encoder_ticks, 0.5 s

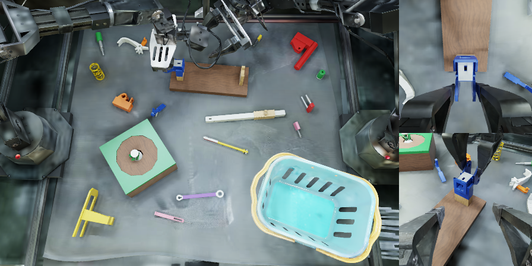R joints -52 37 -1 80 72 -124, 264 1 103, -48 82 -32, 86 51 1, 61. L joints 31 16 6 -2 64 36, 220 103 88, 0 -6 -100, -100 8 -1, 28. Camera -248 -5 862, 32 2 -95, 2 -100 -2
1455,2468,2041,2957,2871,631,61,2405,2235,2119,2030,2772,2456,28

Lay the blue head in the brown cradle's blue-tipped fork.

1455,2468,2041,2957,2871,632,62,2404,2235,2128,2030,2763,2456,43
